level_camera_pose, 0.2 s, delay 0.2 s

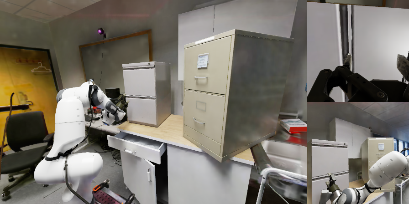R -278 239 1235, 40 -48 78, -19 -88 -44, 81. Camera 588, -1 24 97, 100 5 0
R430560559540452578481412456081

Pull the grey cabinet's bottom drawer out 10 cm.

R434556569538450578478413455081
